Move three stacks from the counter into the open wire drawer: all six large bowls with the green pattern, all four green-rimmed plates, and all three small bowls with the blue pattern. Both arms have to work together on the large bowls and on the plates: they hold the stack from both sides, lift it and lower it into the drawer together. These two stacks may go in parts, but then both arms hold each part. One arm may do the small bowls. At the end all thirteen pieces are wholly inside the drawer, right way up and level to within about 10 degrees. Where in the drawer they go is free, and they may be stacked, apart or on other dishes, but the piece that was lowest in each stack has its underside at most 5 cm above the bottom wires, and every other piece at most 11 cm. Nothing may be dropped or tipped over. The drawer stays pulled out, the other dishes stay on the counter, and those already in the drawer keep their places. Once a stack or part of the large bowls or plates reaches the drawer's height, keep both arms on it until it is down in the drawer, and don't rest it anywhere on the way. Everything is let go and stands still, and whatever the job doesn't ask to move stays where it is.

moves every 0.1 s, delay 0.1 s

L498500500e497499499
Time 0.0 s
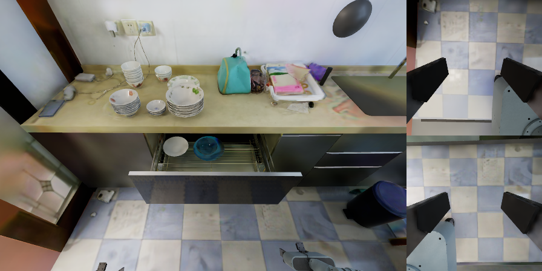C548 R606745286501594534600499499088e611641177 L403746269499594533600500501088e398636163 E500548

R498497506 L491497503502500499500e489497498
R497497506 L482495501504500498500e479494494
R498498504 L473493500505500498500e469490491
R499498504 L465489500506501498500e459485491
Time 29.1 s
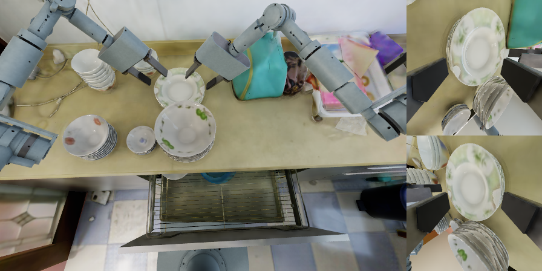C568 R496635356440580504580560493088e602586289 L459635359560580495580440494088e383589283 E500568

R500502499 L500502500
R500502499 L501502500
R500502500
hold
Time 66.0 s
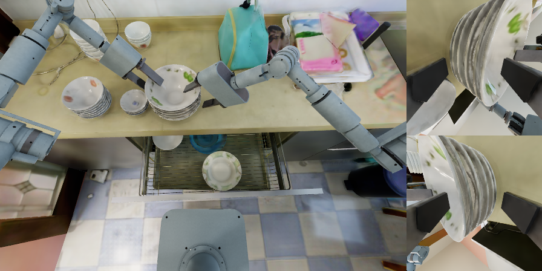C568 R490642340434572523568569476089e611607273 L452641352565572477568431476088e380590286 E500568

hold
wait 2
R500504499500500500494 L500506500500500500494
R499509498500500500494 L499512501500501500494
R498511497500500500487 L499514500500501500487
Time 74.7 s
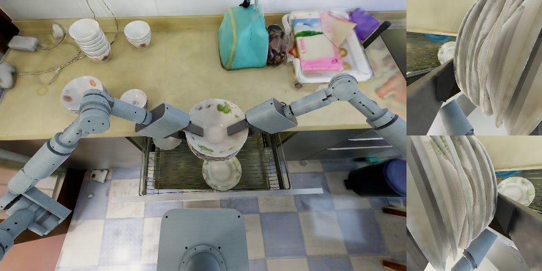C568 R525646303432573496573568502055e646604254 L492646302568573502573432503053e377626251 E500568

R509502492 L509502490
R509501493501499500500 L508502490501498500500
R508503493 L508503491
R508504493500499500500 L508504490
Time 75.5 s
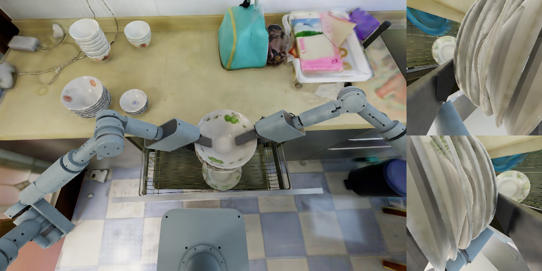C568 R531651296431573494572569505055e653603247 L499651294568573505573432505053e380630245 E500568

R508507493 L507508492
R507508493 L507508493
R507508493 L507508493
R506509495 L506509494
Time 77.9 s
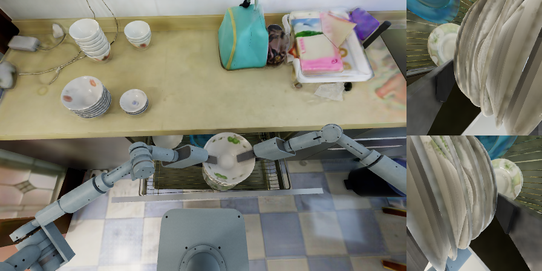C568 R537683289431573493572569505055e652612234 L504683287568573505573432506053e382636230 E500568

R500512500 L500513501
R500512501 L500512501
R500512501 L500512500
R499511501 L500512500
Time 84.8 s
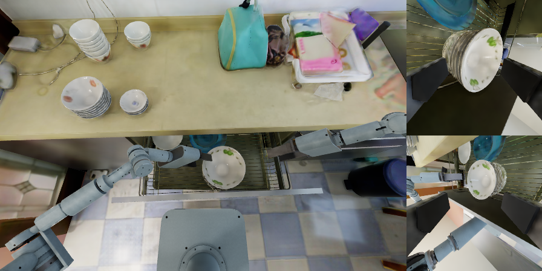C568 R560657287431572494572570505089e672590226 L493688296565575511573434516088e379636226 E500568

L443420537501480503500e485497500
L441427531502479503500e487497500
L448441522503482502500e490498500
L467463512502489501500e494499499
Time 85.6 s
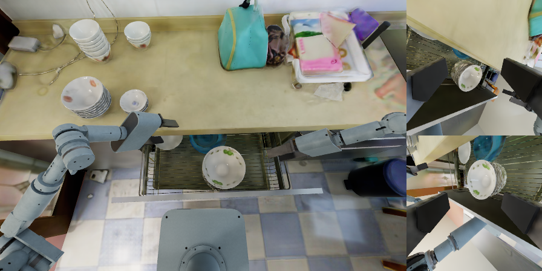C568 R560657287431572494572570505089e672590226 L465654311554577533567436539088e373635225 E500568

hold
L493497507500495501500e502501500
L473490522500484501500e505502497
L449481537502472499500e506504492
L431476542503464498500e507505489
L424475536502463497500e509505489
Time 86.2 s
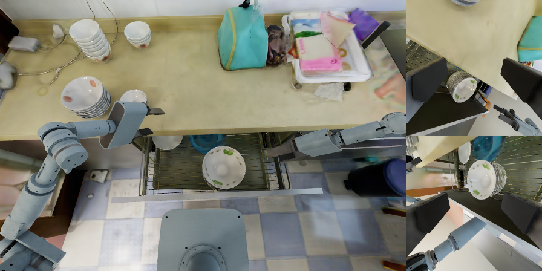C568 R560657287431572494572570505089e672590226 L449649322541576550552436556088e375636223 E500568

L431478525502467496500e508504491
L454486513502479497500e505503493
L482495504501492499500e502501497
L497499501
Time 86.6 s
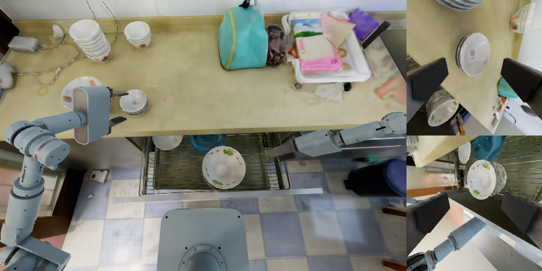C568 R560657287431572494572570505089e672590226 L425641332521573565523432570088e377638220 E500568

hold
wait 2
L500506501500500500495
L501512501500500500495
L500515501500500500489
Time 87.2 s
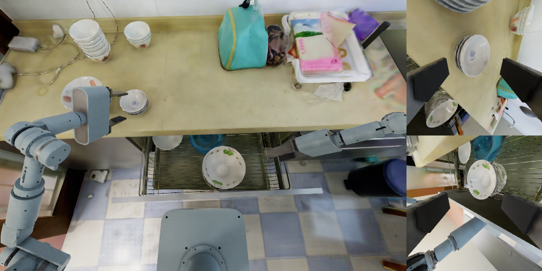C568 R560657287431572494572570505089e672590226 L425643332521573565523432570085e377638219 E500568

L500514501500500500489
L500514501499500500489
L501514501499500500490
L501514501500500500489
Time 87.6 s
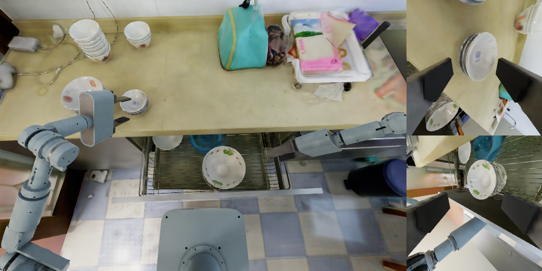C568 R560657287431572494572570505089e672590226 L426649332521573564523432570068e377638215 E500568

L501515501500501500490
L501515502500500500489
L501513503500500500489e507502495
L501510503499500500489
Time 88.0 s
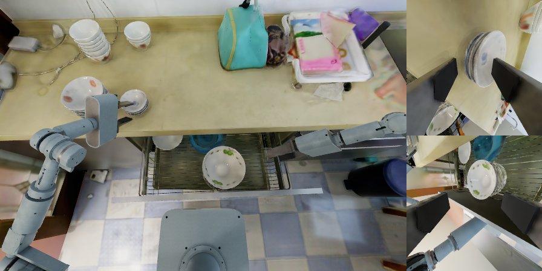C568 R560657287431572494572570505089e672590226 L426654333521573565524432569054e377639213 E500568

L501508502499500500489
L500505502500500500489
L500504502500500500489
L500502501500500500489
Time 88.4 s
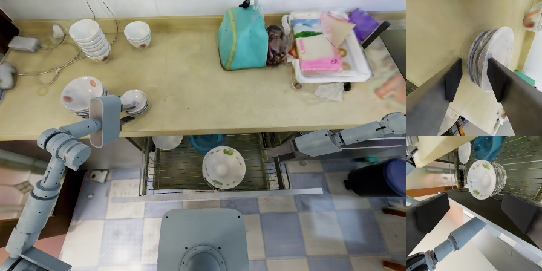C568 R560657287431572494572570505089e672590226 L426657334522574564524432570037e378639212 E500568

L500501500500500500489
L500500500500500500489
L500500500500500500489
L500500500500500500489
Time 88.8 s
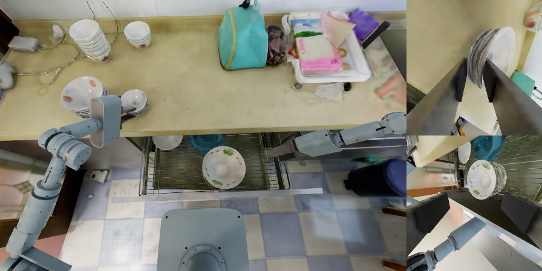C568 R560657287431572494572570505089e672590226 L427657335522573564523432570021e378639212 E500568

L501500500500500500489
L500500500500500500491
L500500500500500500493
L500499500500500501495
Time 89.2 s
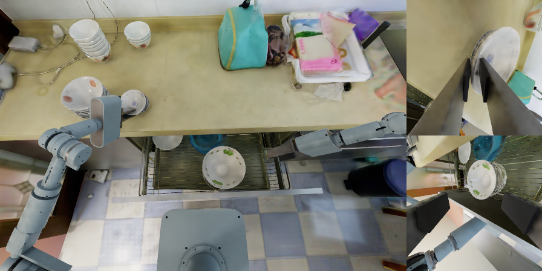C568 R560657287431572494572570505089e672590226 L427657334522574564523432570014e379639212 E500568

L500500500500500501495
L500494500500500500505
L500488500
L500485501
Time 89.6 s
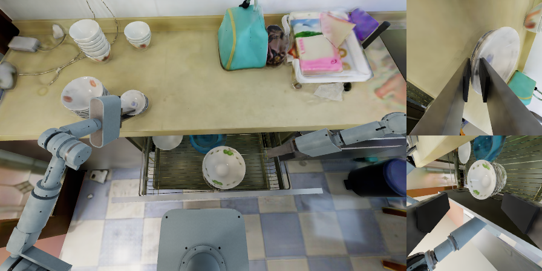C568 R560657287431572494572570505089e672590226 L426657334521575563524434571014e379639213 E500568

L500484501
L501484501
L500484501
L500484501
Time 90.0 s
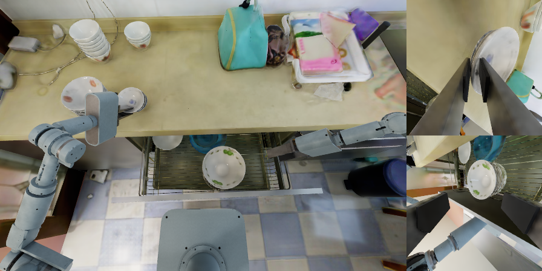C568 R560657287431572494572570505089e672590226 L426651334521575563524434571014e379639217 E500568

L500487501
L501493501
L500497501e505501500
hold
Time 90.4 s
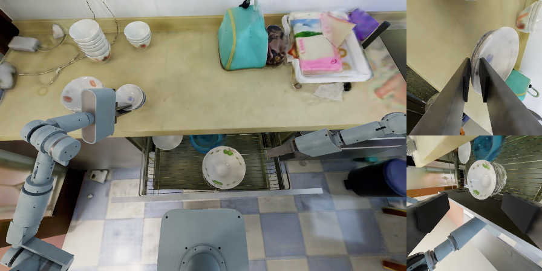C568 R560657287431572494572570505089e672590226 L426647334521575563524433571014e379639219 E500568

hold
hold
hold
L512500495501505500500e498500499
L542501481501519501500e491498500
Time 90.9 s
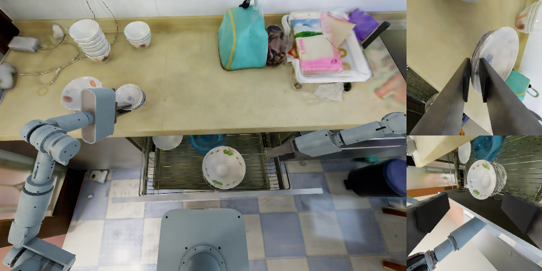C568 R560657287431572494572570505089e672590226 L428647334523574564525433569014e379638219 E500568

L573504459500533502500e484495502
L587506437500541501500e480494502
L583508423500542500500e479493501
L564508425499536499500e482494501
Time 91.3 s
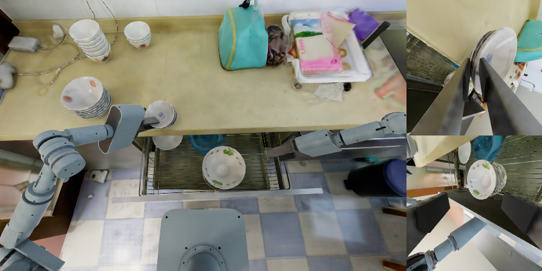C568 R560657287431572494572570505089e672590226 L462649309553574541560433544014e373637219 E500568

L537505448499523499500e488496501
L512502480500508500500e495498500
L502500497
hold
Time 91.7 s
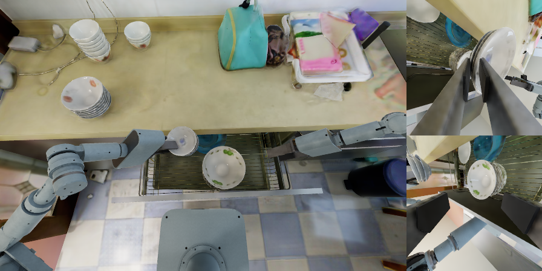C568 R560657287431572494572570505089e672590226 L471651295561574529567433532014e369635219 E500568

hold
hold
L500506500
L500512500
L499515499
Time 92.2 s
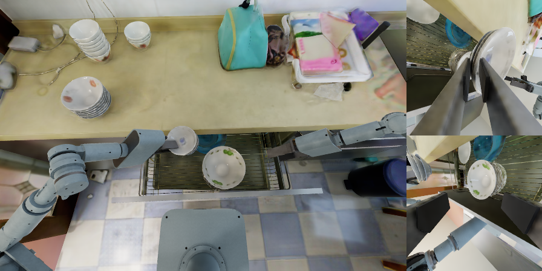C568 R560657287431572494572570505089e672590226 L472652296561574529567433532013e369635218 E500568

L499514500499500501500
L499514500
L499515500
L499515500e505503491
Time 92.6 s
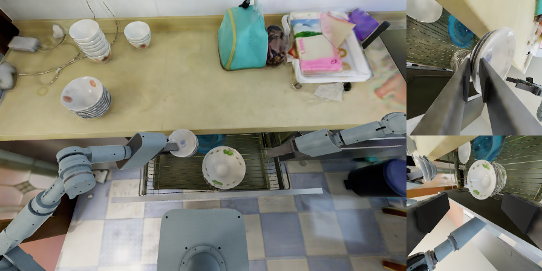C568 R560657287431572494572570505089e672590226 L471659296560574529567433532013e369636215 E500568

L499514500e506503492
L501513500499500501500
L500514500
L500514500
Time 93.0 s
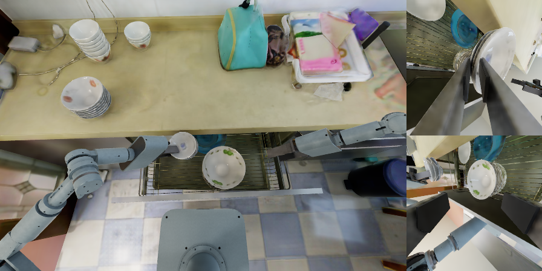C568 R560657287431572494572570505089e672590226 L471665296559575528568434533013e369636212 E500568

L500514500
L500515500499500501500
L499515499
L500514500
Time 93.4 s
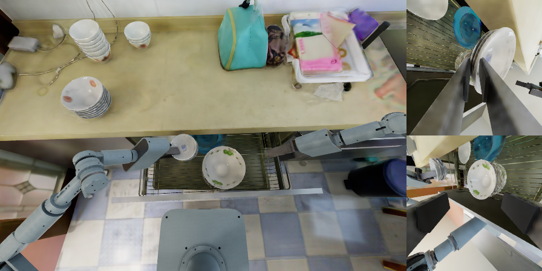C568 R560657287431572494572570505089e672590226 L471671296559576528569435533013e370636211 E500568

L500513500500500501500
L500514500e506502495
L500514500499500501500e506502495
L501514499
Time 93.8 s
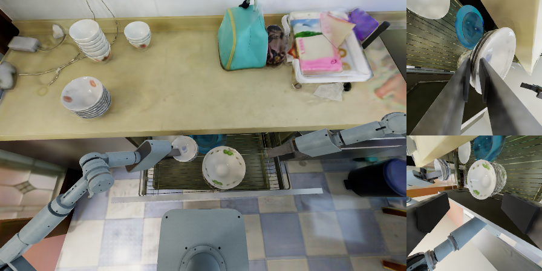C568 R560657287431572494572570505089e672590226 L471677296557577527570436534013e370637209 E500568

L501514500
L500514501500500501500
L500514500
L500514500
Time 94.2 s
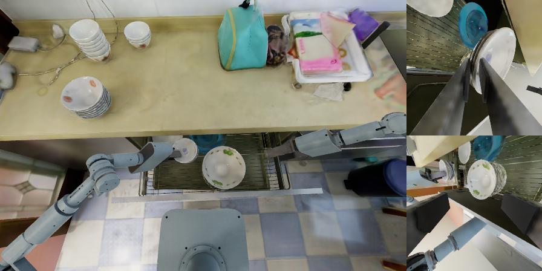C568 R560657287431572494572570505089e672590226 L471683296557578527570437534013e371637208 E500568

L500514500499500501500
L501514501
L501514502
L501513502
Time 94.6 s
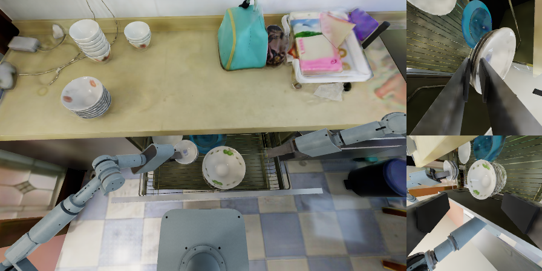C568 R560657287431572494572570505089e672590226 L471689296556578526571438534013e372637208 E500568

L501514502
L501514502
L501514502
L501514502
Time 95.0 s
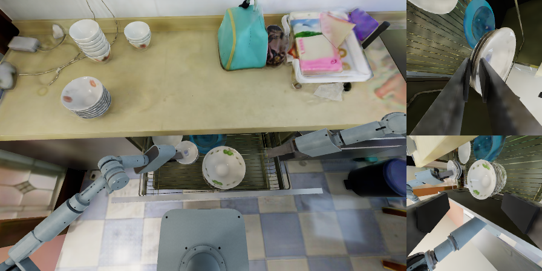C568 R560657287431572494572570505089e672590226 L471695297556578527571438534013e373638208 E500568

L501513502
L501513501
L501513501
L501514502
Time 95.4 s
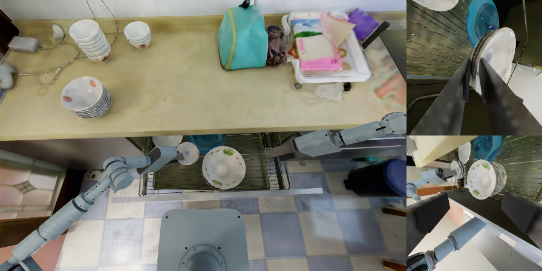C568 R560657287431572494572570505089e672590226 L472701298556578526571438534013e374638208 E500568

L501514502
L501514502
L501514501
L501514501
